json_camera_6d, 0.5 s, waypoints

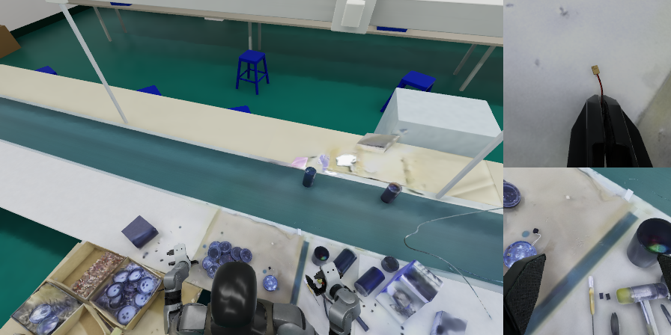R 244 393 872, -31 -16 94, 92 -28 26, 82. L -306 416 1088, -15 2 99, 96 -22 15, 1. Camera 1101, -3 -65 -76
{"right": {"position": [0.244, 0.393, 0.872], "rotation": [-0.225, -0.945, -0.236, 0.924, -0.284, 0.257], "gripper": 0.082}, "left": {"position": [-0.306, 0.416, 1.088], "rotation": [-0.224, -0.975, -0.013, 0.963, -0.223, 0.150], "gripper": 0.001}}

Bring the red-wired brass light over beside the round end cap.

{"right": {"position": [0.244, 0.392, 0.872], "rotation": [-0.225, -0.945, -0.237, 0.923, -0.284, 0.257], "gripper": 0.082}, "left": {"position": [-0.306, 0.414, 1.081], "rotation": [-0.230, -0.973, -0.002, 0.962, -0.228, 0.150], "gripper": 0.000}}
